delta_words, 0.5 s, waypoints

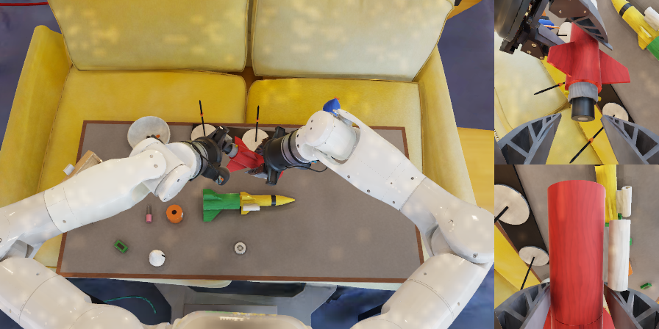R 33 1063 484, -54 83 16, -19 6 -98, 42. L -43 983 483, 37 77 53, -57 63 -53, 38. Camera 1459, 2 91 41, 100 -2 0

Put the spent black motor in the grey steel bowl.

R close 42 L right 5 down 13 away 6 tipaway 0 close 1
